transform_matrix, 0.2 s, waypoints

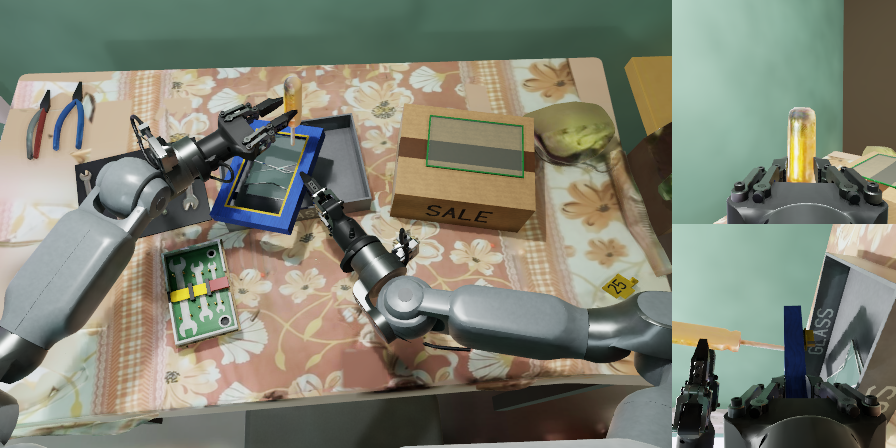R 569 66 101, 84 52 -14, -6 -17 -98, 24. L 647 85 215, 58 -82 -3, -82 -58 -1, 29. Camera 117 26 916, 41 -1 -91, -4 -100 0
right matrix: 0.534 -0.056 0.844 0.569 -0.838 -0.167 0.519 0.066 0.112 -0.984 -0.136 0.101; gripper: 0.024
left matrix: 0.009 -0.816 0.578 0.647 -0.025 -0.578 -0.816 0.085 1.000 -0.007 -0.026 0.215; gripper: 0.029

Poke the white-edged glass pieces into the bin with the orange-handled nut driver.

right matrix: 0.535 -0.052 0.844 0.569 -0.838 -0.166 0.521 0.067 0.113 -0.985 -0.132 0.104; gripper: 0.000
left matrix: 0.018 -0.817 0.577 0.646 -0.028 -0.577 -0.816 0.081 0.999 -0.001 -0.034 0.196; gripper: 0.000
